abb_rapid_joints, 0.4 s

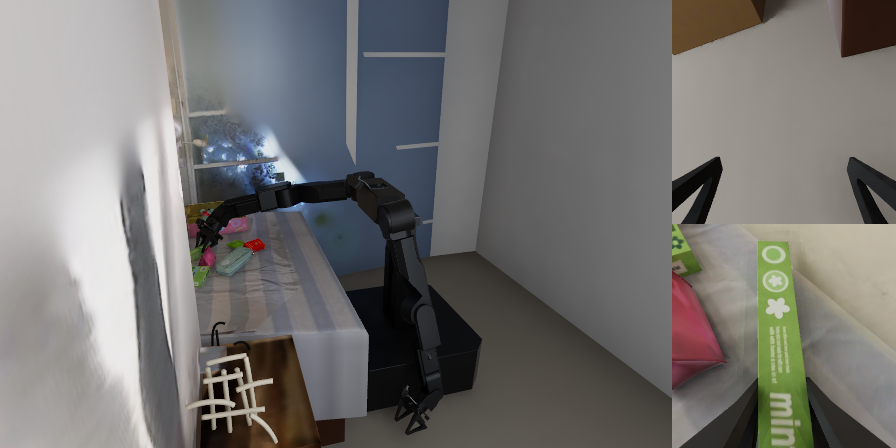R joints -81 21 86 -26 -72 39 27, 840 -188 31, 57 49 -66, 71 -70 10, 33. L joints -8 -19 7 1 -4 0 59, 156 455 -492, 79 20 -58, 0 -95 -32, 99. Torso joints 253. Base. Camera 717 1547 796, -25 -90 -37, -96 27 0
T_ROB_R: MoveAbsJ [-80.9,21.3,86.1,-26.2,-72.3,39.0,27.5], vmax, fine, tool0;
T_ROB_R: g_MoveTo 32.8;
T_ROB_L: MoveAbsJ [-8.4,-19.0,7.0,0.6,-4.3,-0.4,59.4], vmax, fine, tool0;
T_ROB_L: g_MoveTo 99.3;
Set_torso [252.7];
Set_base [0.0,0.0,0.0];

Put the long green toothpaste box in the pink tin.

T_ROB_R: MoveAbsJ [-80.9,21.2,86.0,-26.0,-72.3,39.3,27.3], vmax, fine, tool0;
T_ROB_R: g_MoveTo 0.0;
Set_base [0.0,-0.1,0.0];
